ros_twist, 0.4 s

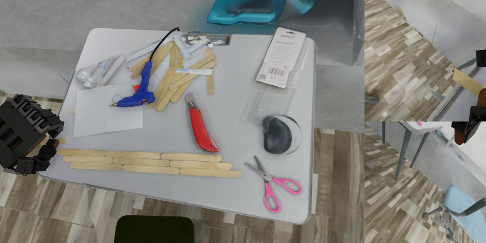R 335 -560 118, 79 -1 -61, 3 100 1, 150, tips -94 -46 167, -184 -207 116, -161 -231 111, -38 -91 42, -19 -109 35. L 623 338 5, 21 8 -98, 98 -1 21, 10, tips -98 87 135, -81 92 135, -54 105 135, -37 91 43, -18 109 35. Camera 435 -242 727, 34 28 -90, 21 -95 -22

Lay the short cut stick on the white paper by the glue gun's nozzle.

right_twist: {linear: {x: 0.000, y: 0.000, z: 0.000}, angular: {x: 0.00, y: 0.00, z: 0.00}}
right_gripper: {position: 0.150}
right_thumb: {thumb_x: 0.000, thumb_y: 0.000, thumb_z: 0.000}
right_index: {index_x: 0.000, index_y: 0.000, index_z: 0.000}
right_middle: {middle_x: 0.000, middle_y: 0.000, middle_z: 0.000}
right_ring: {ring_x: 0.000, ring_y: 0.000, ring_z: 0.000}
right_little: {little_x: 0.000, little_y: 0.000, little_z: 0.000}
left_twist: {linear: {x: -0.004, y: 0.008, z: 0.000}, angular: {x: -0.01, y: 0.00, z: -0.27}}
left_gripper: {position: 0.010}
left_thumb: {thumb_x: 0.000, thumb_y: 0.000, thumb_z: 0.000}
left_index: {index_x: 0.000, index_y: 0.000, index_z: 0.000}
left_middle: {middle_x: 0.000, middle_y: 0.000, middle_z: 0.000}
left_ring: {ring_x: 0.000, ring_y: 0.000, ring_z: 0.000}
left_little: {little_x: 0.000, little_y: 0.000, little_z: 0.000}
